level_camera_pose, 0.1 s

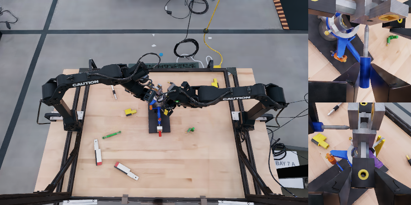R 50 839 397, -55 71 45, 63 0 77, 25. L -42 825 385, 53 84 -9, 67 -49 -55, 12. Camera 1023, -2 92 40, 100 2 0
R512710349445571545563500577025 L489706346553584491567451445012

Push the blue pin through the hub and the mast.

R512710349446572544563500577000 L490706346554583489566449445000
